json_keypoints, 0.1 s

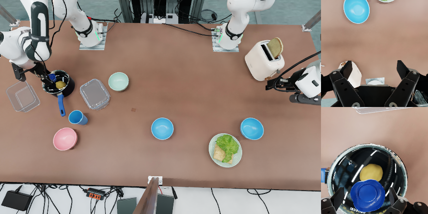R 394 -662 135, -1 1 -100, -86 -51 1, 81. L 565 525 399, -17 -6 -98, -5 -100 7, 89. Camera 868 35 1036, -32 -1 -95, -2 100 0
{"right": {"points": [395.0, -662.8, 254.5, 437.2, -636.6, 134.2, 350.3, -687.6, 134.8]}, "left": {"points": [585.6, 532.2, 516.9, 562.2, 470.6, 402.8, 567.9, 578.7, 394.9]}}

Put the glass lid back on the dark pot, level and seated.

{"right": {"points": [391.9, -663.4, 252.8, 433.0, -638.3, 132.1, 346.8, -688.2, 133.5]}}
